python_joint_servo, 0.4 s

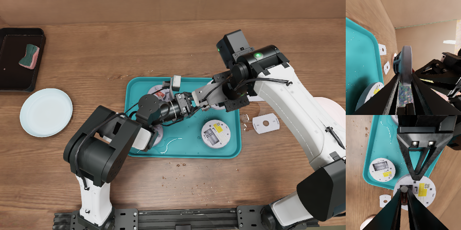R joints 21 101 89 -69 -7 -87, 328 -101 166, 9 16 -98, 94 32 14, 13. L joints -28 121 41 78 44 -82, 345 -63 136, 31 -95 -1, -11 -5 99, 22. Camera 63 35 809, 33 0 -94, -3 -100 -1
right.servo_j([0.368, 1.769, 1.550, -1.209, -0.116, -1.526])
right.gripper.move(0.013)
left.servo_j([-0.487, 2.105, 0.709, 1.368, 0.776, -1.425])
left.gripper.move(0.022)

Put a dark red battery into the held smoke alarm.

right.servo_j([0.347, 1.780, 1.537, -1.205, -0.108, -1.541])
right.gripper.move(0.000)
left.gripper.move(0.000)
